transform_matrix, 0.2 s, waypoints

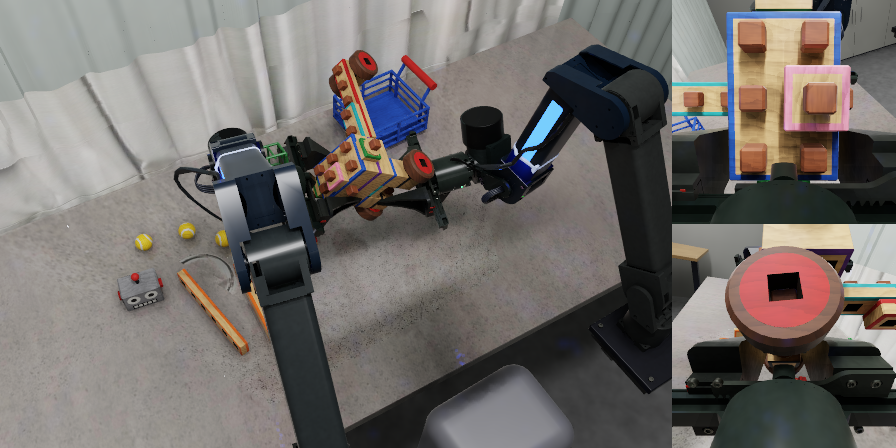R 378 -46 202, 28 95 -13, 95 -25 20, 31. L 401 2 232, -16 -92 -34, -95 24 -20, 63. Camera -169 354 1037, 51 -29 -81, -51 -86 -1
right matrix: -0.157 0.947 0.279 0.378 0.181 -0.250 0.951 -0.046 0.971 0.200 -0.132 0.202; gripper: 0.031
left matrix: -0.267 -0.950 -0.165 0.401 -0.294 0.243 -0.924 0.002 0.918 -0.198 -0.344 0.232; gripper: 0.063

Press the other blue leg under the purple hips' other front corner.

right matrix: -0.232 0.943 0.238 0.373 0.160 -0.204 0.966 -0.036 0.959 0.262 -0.104 0.218; gripper: 0.000
left matrix: -0.268 -0.946 -0.183 0.395 -0.328 0.268 -0.906 -0.002 0.906 -0.183 -0.382 0.220; gripper: 0.022
